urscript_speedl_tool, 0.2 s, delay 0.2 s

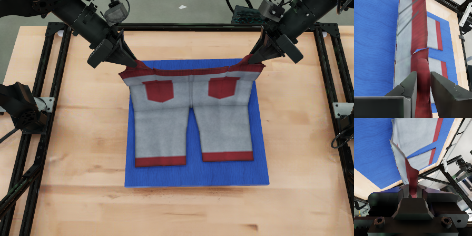R 165 552 384, -68 64 -34, -1 -48 -88, 12. L -112 551 377, 69 64 -33, 3 -48 -87, 11. Camera 801, -2 92 39, 100 2 0

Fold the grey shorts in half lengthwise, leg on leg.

speedl(in_tool([-0.009, -0.058, -0.006, -0.08, 0.02, 0.10]), a=5) # right
rq_move(255) # right
speedl(in_tool([0.010, -0.056, -0.006, -0.09, -0.04, -0.10]), a=5) # left
rq_move(255) # left
